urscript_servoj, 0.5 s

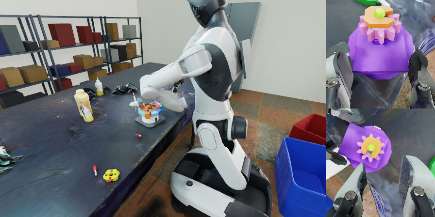R joints 62 -57 -81 -132 14 0 16, 312 -191 187, 18 29 -94, 86 -51 1, 39. L joints 23 -77 37 -97 -7 24 39, 271 -147 96, 44 -85 -29, -76 -53 38, 65. Camera -279 985 684, 46 -75 -47, -85 -53 0
servoj([1.0875, -0.9877, -1.4175, -2.2952, 0.2502, 0.0041, 0.2764]) # right
rq_move(173) # right
servoj([0.3955, -1.3397, 0.6544, -1.6977, -0.1302, 0.4147, 0.6854]) # left
rq_move(117) # left

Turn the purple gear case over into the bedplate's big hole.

servoj([1.2049, -0.9223, -1.4540, -2.2048, -0.0988, -0.3291, 0.1930]) # right
rq_move(89) # right
servoj([0.3538, -1.1587, 0.5336, -1.8486, -0.2893, 0.1312, 0.5454]) # left
rq_move(204) # left
